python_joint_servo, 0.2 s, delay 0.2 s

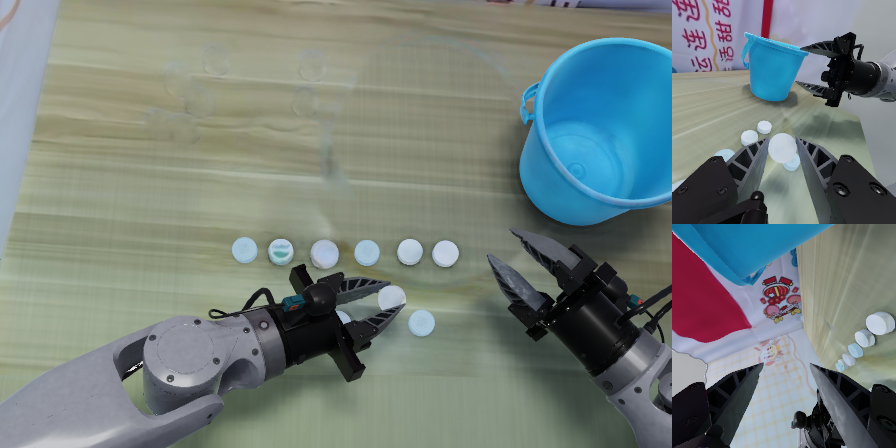R joints -86 -11 22 -108 151 13 48, 319 -172 155, 72 70 -5, -28 23 -93, 53. L joints 82 -38 -26 -113 -44 4 -4, 275 -48 88, 38 -84 -38, -84 -49 25, 31. Camera 139 17 862, 28 0 -96, 1 -100 1
right.servo_j([-1.507, -0.193, 0.378, -1.878, 2.644, 0.231, 0.845])
right.gripper.move(0.053)
left.servo_j([1.429, -0.666, -0.461, -1.979, -0.765, 0.063, -0.076])
left.gripper.move(0.031)

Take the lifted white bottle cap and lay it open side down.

right.servo_j([-1.509, -0.192, 0.377, -1.879, 2.644, 0.231, 0.847])
right.gripper.move(0.054)
left.servo_j([1.385, -0.726, -0.426, -2.074, -0.760, 0.444, 0.137])
left.gripper.move(0.000)
